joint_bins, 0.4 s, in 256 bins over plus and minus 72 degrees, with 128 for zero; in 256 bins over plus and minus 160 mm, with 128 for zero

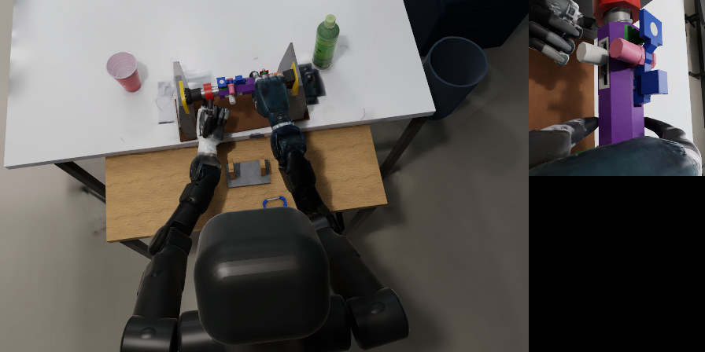R joints -44 4 4 14 -81 10 15, 613 -32 196, 60 51 -62, 71 3 71, 41, tips -20 93 157, -25 154 172, -25 101 110, -42 106 103, -57 111 98. L joints -42 6 -31 43 -79 -26 -6, 604 86 189, 42 -23 88, 91 11 -41, 66, tips 7 83 167, 2 158 184, 26 102 112, 42 102 104, 58 110 101. Camera 7 -12 1219, 32 -2 -95, -11 -99 -1

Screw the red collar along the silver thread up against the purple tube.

128 128 128 128 128 128 128 0 128 128 128 128 128 128 128 128 128 128 128 128 128 128 128 128 127 128 130 128 127 127 254 128 128 128 128 129 128 128 128 128 128 128 128 128 128 128
